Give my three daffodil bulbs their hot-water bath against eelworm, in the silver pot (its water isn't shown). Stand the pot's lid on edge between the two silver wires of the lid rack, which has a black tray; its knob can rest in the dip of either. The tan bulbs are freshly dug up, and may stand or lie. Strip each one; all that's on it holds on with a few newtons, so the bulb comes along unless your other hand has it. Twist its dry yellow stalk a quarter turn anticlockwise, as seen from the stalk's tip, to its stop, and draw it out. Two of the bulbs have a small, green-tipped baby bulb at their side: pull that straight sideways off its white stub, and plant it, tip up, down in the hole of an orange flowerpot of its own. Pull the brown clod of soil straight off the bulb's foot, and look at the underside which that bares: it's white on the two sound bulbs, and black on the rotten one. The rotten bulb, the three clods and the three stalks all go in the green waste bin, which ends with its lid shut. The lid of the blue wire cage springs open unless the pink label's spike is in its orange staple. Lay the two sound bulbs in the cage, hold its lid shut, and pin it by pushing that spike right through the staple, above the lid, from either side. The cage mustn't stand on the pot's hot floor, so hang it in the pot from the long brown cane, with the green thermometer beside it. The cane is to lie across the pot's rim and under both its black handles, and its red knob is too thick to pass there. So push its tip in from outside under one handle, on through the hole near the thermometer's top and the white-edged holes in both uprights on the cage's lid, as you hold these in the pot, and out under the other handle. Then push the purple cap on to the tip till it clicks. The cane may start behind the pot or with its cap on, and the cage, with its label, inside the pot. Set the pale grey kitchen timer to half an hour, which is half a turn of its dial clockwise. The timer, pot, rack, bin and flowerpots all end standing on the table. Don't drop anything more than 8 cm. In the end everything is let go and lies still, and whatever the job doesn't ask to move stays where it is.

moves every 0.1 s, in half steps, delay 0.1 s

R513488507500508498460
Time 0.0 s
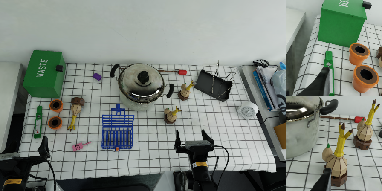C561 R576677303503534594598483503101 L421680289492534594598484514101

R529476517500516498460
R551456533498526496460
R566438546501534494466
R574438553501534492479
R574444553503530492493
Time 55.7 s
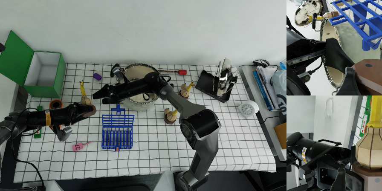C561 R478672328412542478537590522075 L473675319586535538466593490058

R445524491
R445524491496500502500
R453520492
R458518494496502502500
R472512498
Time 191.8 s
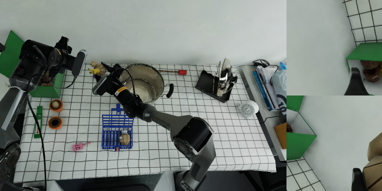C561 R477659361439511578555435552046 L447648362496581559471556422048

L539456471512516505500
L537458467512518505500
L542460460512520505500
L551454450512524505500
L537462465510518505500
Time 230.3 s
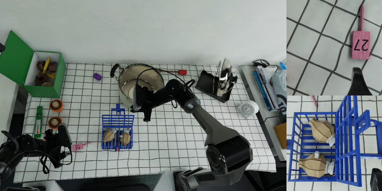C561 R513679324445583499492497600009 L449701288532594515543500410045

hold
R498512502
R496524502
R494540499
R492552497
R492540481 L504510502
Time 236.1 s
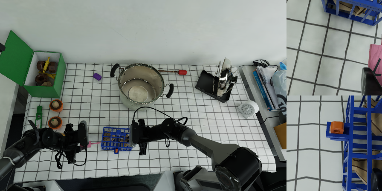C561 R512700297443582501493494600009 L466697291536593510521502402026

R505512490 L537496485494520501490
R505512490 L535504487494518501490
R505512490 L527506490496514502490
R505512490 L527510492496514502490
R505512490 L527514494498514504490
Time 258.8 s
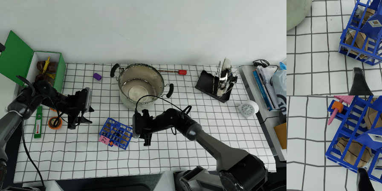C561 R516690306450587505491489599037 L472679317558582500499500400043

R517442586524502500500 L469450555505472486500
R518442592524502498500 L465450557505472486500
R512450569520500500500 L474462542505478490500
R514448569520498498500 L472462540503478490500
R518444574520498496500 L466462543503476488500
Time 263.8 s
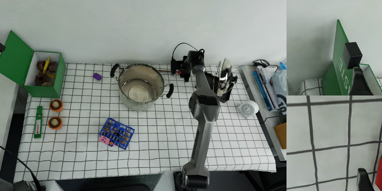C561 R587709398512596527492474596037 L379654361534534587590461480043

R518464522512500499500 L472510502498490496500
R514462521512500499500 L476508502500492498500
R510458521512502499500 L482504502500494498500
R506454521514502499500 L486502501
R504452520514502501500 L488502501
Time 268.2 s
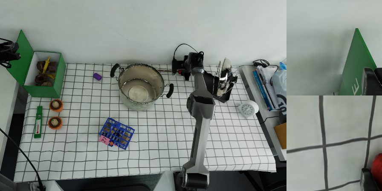C561 R591716406513594533492468594030 L392657376515543589599493487024

R498504496 L550506498499500552500
R500492496 L548510498497498552500
R500480496 L546512498498498550500
R500470496 L544516498496496550500
R500460498 L540518498495496552500
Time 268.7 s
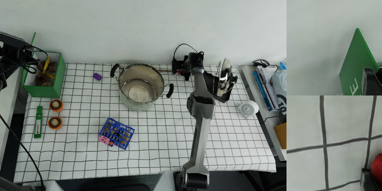C561 R591716405513594532492469595030 L404659377500548588595527485024

R500462504 L540520498497496552500
R501466508 L538520497499498552500
R501470510506498501490 L536522497501498552500
R501472510506498501490 L534524499506500551500
R501472510506498499490 L532530503506500551500
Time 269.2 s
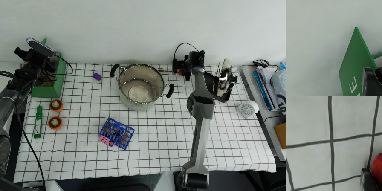C561 R591714404513595529493472596030 L415663376483547587580557484024

R499474510506498501490 L532538505506500551500
R497478508 L530542505504498551500
R497484506 L526544502501498552500
R500488504 L522544502499498552500
R500490502 L518544502499498552500
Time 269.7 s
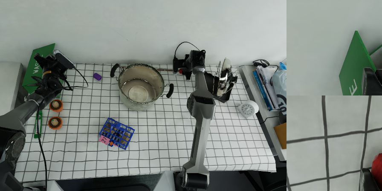C561 R591712405513594531492470595030 L424672377469537588554583484024

R500492502 L516546501502498550500
R500494500 L512546501502498550500
L508540501502500546500
L506536501502500542500
L504530500503500538500
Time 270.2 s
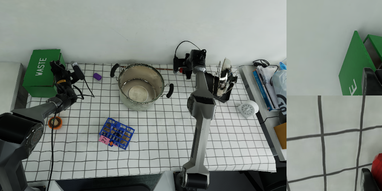C561 R591711405513594532492469595030 L428680377460528587529594483024

R500504500 L502526500503500534500
R500504500 L500520500502500528500
L498514502502500524500
L498506502503500516500
L500500502503502510500
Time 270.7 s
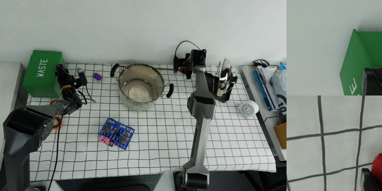C561 R591711405513594532492469595030 L428686376455520587511598483024

L502500502501502506520
L502500502501502506520
L502500502502502504510
hold
hold
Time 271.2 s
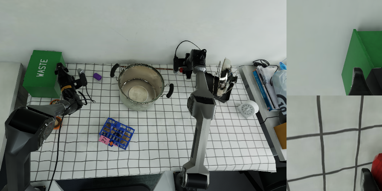C561 R591711405513594532492469595030 L428686377455518587508598484043

R500504498
R500504498 L508498483
R500504498 L515496465
L531494447499500494516
L540486437501500488516
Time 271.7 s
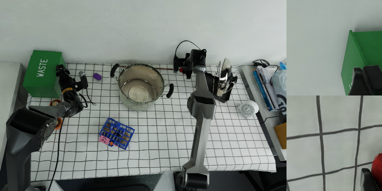C561 R591711405513594532492469595030 L432687373456518588505598482051

L548490456500504474508
L550498478499508464500
L552498501498510456500
L553498511496512451500
R500498504 L555488519496514449500
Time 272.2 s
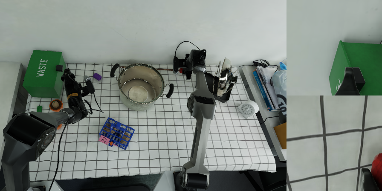C561 R591711405513594531492470595030 L440687368464526590522596481059

L554476525501514448500
L550466528500514450500
L544460530498512450500
L533458531496512449500
L529460531494510449500
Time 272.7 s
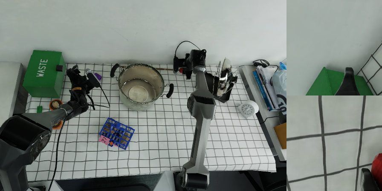C561 R591711405513594532492469595030 L450684373483536591550584476059

L526468528490510449500
L522474526486508451500
L518490522480506452500
L514502519476506456500
L515518513472504457500
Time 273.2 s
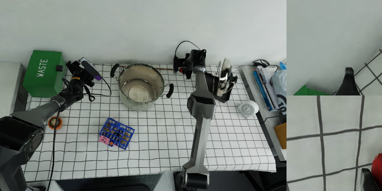C561 R591711405513594532492469595030 L455682379501547588572561467059

L513534509467502461500
L516554501463502465500
L516566497461500466500
L519566492461500468500
L517560489462498471500
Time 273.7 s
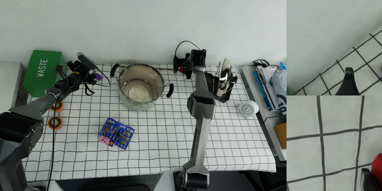C561 R591711406513594532492469595030 L458692381515564576582534455059

L515544491470498475500
L513534491474496480500
L511526491477498484500
L509522491479498486500
L505520490481500490500
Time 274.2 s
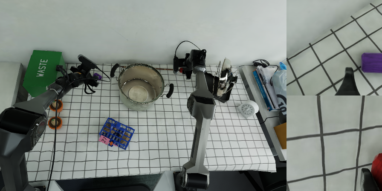C561 R591711405513594532492469595030 L461701379523574563586514452059

L505516492483500490500
L503510494489500493500
L503510492487498493500
L503510492485498493500
L503510490483498492500
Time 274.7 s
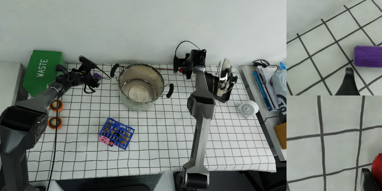C561 R591711405513594532492469595030 L463705377527579556587505451059

L501508492486498495500
L498504496492498495500
L498500498496498496500
hold
hold
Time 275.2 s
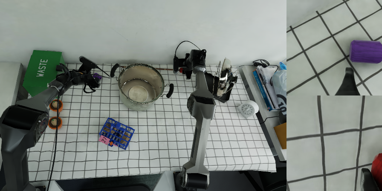C561 R591711405513594532492469595030 L463706376528581552587502451059

hold
hold
hold
hold
hold
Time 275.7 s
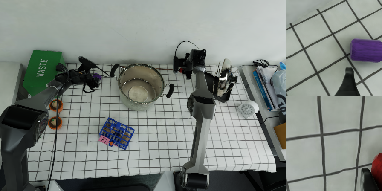C561 R591711405513594532492469595030 L463706376528581551588499452059

hold
hold
L503506508
L509516515500502500500
L514532525498504500500
L519546530498506502500
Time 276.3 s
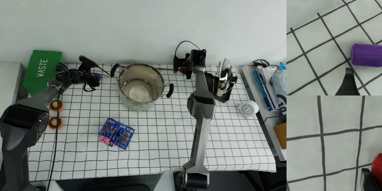C561 R591711405513594532492469595030 L464707378529581551587500451059

L519550530498506502500
L520546526498506500500
L516536520500506500500
L517528514
L513520509500504500500
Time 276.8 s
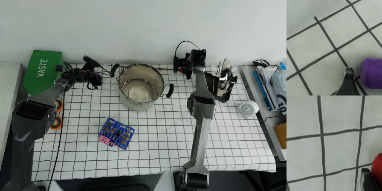C561 R591711405513594532492469595030 L466715384530581550586499449059

L511514507
L510510503
L508506499
L508506497
L508506497
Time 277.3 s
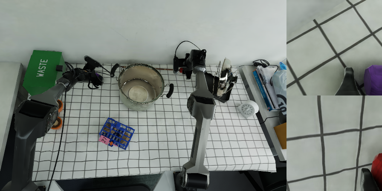C561 R591711405513594532492469595030 L467717386531581550586500448059

L506506497498502502460
L506504497498502502460
L506502497500502502460
L502502498500502500461
L500502498500500500461
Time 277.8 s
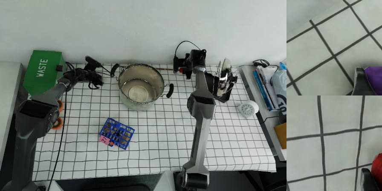C561 R591711405513594532492469595030 L467717386531581549585500447039

L500502500500500500461
R506476499504502500490 L496490496
R510452497506502503490 L493480491
R517426493510502505490 L489468485498498500490
R523406492514502505490 L487456483498496500490
R527400490516502505490 L485446483500492500490
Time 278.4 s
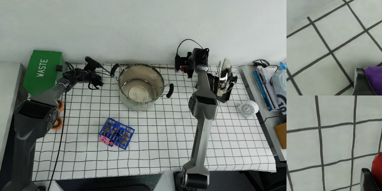C561 R592705405512593534493467594030 L467716384531582548585499448039

R521430492512502505490 L487458489500494500490
R519434490510502505490 L489458487498490500490
R522428484510502505490 L492456481496486500490
R526416480512502503490 L492450475496482500490
R522432484510502503490 L494458481498486500490
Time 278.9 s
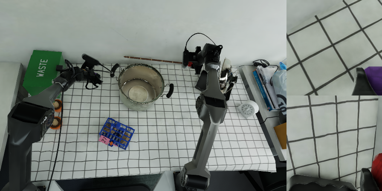C561 R597689403509591541496459591030 L465708380527583549589498455039

R524434478510504503490 L498460480500486500490
R525432470510504505490 L498458474500484502490
R529424464510504505490 L501454470498480502490
R526436476510504503490 L500460480500486502490
R529440470510504501490 L502466478500486502490
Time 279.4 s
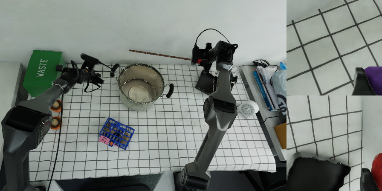C561 R602677398508589546499454589030 L466702375521584549593498464039

R532442459508506503490 L502468472502484502490
R538436451510506503490 L505466464502482504490
R531446467510506501490 L504470476502486502490
R533450463510506499490 L504476476502486502490
R538454457508508501490 L505480470502484502490
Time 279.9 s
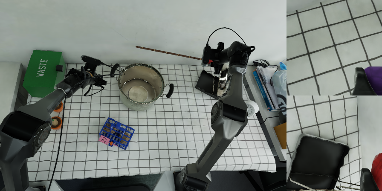C561 R608666390508587548503451587030 L468697369514585551596500473039

R547452446508512501490 L507482464502482502490
R538460461508510499490 L504482474504488502490
R538468457506510499490 L504488476504488500490
R543474450506512499490 L504494472504486500490
R554476438504514498490 L509496467504482498490
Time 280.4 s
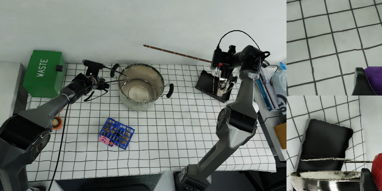C561 R616660381511586549509450586030 L470696363508585552598502482040

R542478456504512498490 L506494476504486498490
R542484454504512498490 L504498478504486498490
R543492446502514498490 L502506474504484498490
R552496434500518498490 L503512468502482498490
R542492452502514496490 L502506476502486498490
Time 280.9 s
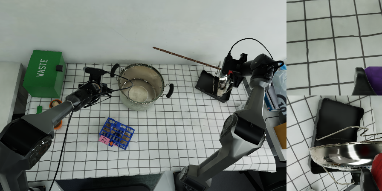C561 R626658367515587547518451585030 L472699356502585553600501494040

R542496452500514496490 L500508480504486498490
R545502444498516496490 L498514480504484498490
R552508432496518496490 L496520474504482498490
R543504448499514494490 L496514482502486500490
R543508446497514494490 L491518483504486500490
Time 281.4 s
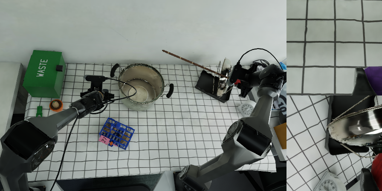C561 R634660356520588542528454584030 L473703351498584554600499505040

R543512440495516493490 L489526485504484502490
R549518428493518493490 L485536483504480502490
R539512445495514493490 L487530487502484502490
R537514445494514495490 L487530491504488502490
R538518437494514495490 L486530495504490504490
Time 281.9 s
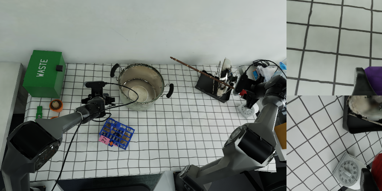C561 R641664345524590536535458584030 L473707348493583556599499514040

R541522425492516495490 L486536497504488504490
R533516443494512495490 L488528497504492504490
R527518442492510495490 L488524497502494504490
R526522434490512495490 L490524499
R529528422488514497490 L490526499
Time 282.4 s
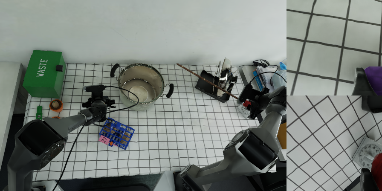C561 R646669333526592528543463582030 L472713347490581557598499519040

R525520440492510495490 L490522499
R519522439490508497490 L492516499
R516526433490506497490 L494512499
R515532423486508499490 L496512498
R511524441490506499490 L496512498
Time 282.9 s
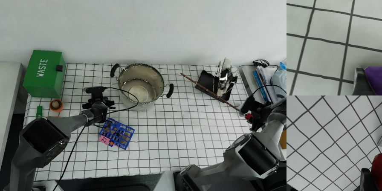C561 R650676319526595519550470582030 L471716347488581557598500520040

R503526440490504501490 L496508498
R498530434488500503490 L496506498
R493538423486500505490 L498504498
R497526444490500503490 L498504498
R490524451492498503490 L496504498500502500519
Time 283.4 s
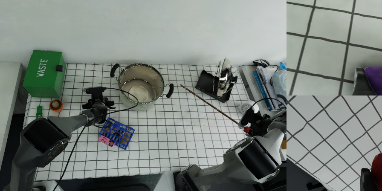C561 R649683306521597510553480582030 L471717347488581557598500520040

R484526450492496505490 L498504498500502500519
R487520461494496503490 L498502500500500500515
R494510477
R501500490
R503498494
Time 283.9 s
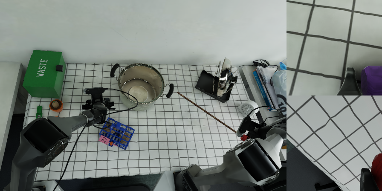C561 R646687299517598506553486584030 L471717347489581557598500519057

R503498494 L499488492
R503498494 L502478482
R502500496 L498460472
L497444464
L472436471500496504483
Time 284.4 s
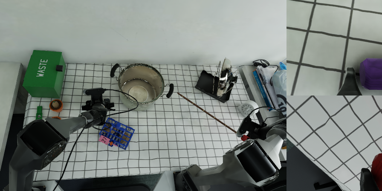C561 R646687299518598507552485584030 L471714344489581557598500519057

L450436479497496506483
L455456488497496506491
L444458493497496506500
L434456494497496506500
L428452494495496506500
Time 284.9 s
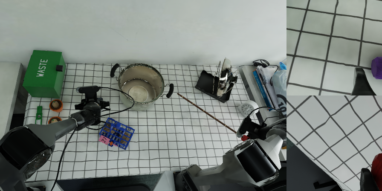C561 R647687298518598507552485584030 L465704341487582556598502520040

L424452495495498506500
L420452493495500506500
L418452493495500506500
L442462495
L444466493498502504500
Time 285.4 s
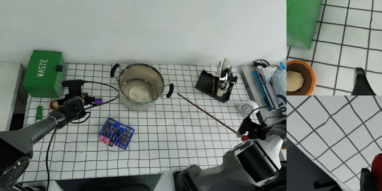C561 R647687298518598507552485584030 L448694341483582554598508520040

L435466490496502504500
L422462491
L442468493
L443474491496500500500
L435478488494500497500
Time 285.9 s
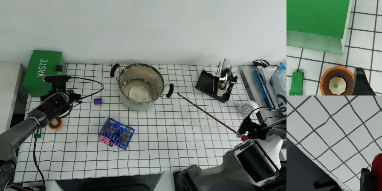C561 R647687298518598507552485584030 L435689339480583551597511520040

L425478485494502497500
L421486481493500493500
L424496479493500489500
L439498483495500490500
L446514479493500487500
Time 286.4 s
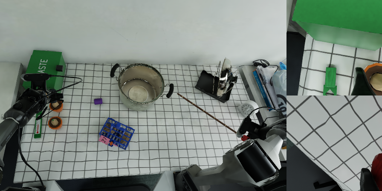C561 R647687298518598507552485584030 L419688335482588545597510521040

L446524475491500485500
L460522480495500488500
L472530481493502489500
L479536482493502489500
L483540482493502491500
